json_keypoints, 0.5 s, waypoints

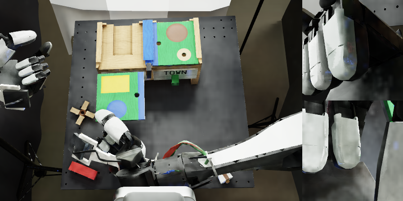R 364 131 127, 99 13 -4, 4 1 100, 7, tips 40 88 65, 40 56 69, 22 74 4, 36 74 -10, 49 73 -28. L 506 260 216, 82 -52 25, 8 -34 -94, 34, tips 24 -101 84, 23 -40 86, 23 -73 23, 39 -70 12, 57 -68 2. Camera 129 -10 839, 35 4 -94, 0 -100 -5
{"right": {"points": [244.9, 115.1, 131.4, 363.3, 131.1, 113.4, 364.3, 131.4, 140.1], "thumb": [39.5, 88.0, 64.7], "index": [40.4, 56.0, 69.3], "middle": [22.2, 74.2, 4.0], "ring": [36.3, 73.5, -10.5], "little": [48.7, 72.9, -27.9]}, "left": {"points": [407.8, 322.4, 185.7, 508.0, 251.3, 191.0, 503.9, 269.6, 241.5], "thumb": [24.5, -100.7, 84.2], "index": [23.3, -39.8, 85.8], "middle": [23.3, -72.7, 22.9], "ring": [39.5, -70.1, 12.5], "little": [56.8, -67.5, 2.1]}}

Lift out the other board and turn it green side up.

{"right": {"points": [256.8, 112.0, 131.4, 375.4, 126.8, 117.2, 376.1, 127.1, 137.2], "thumb": [39.6, 88.1, 64.8], "index": [40.5, 55.8, 69.4]}, "left": {"points": [408.2, 323.3, 186.4, 507.9, 250.0, 188.3, 503.8, 270.7, 244.8], "thumb": [24.5, -100.0, 84.1], "index": [23.3, -40.4, 85.7]}}
